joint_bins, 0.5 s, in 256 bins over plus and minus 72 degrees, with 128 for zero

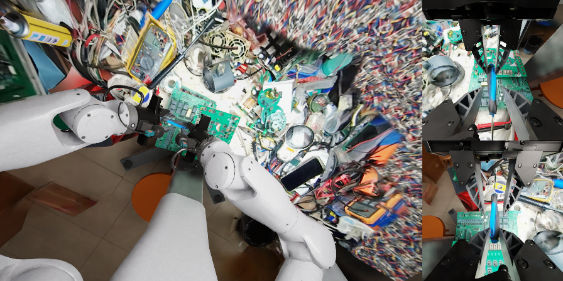R joints 118 61 -157 -113 0 57 45, 242 98 149, -1 53 -85, 100 3 1, 13. L joints 20 -12 23 -120 -32 12 -31, 239 140 145, 3 -59 -81, -100 -4 -1, 35. Camera 414 100 770, -27 -15 -95, 42 -91 2

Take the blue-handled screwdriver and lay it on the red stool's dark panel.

128 128 128 128 128 128 128 0 128 128 128 129 127 128 127 0
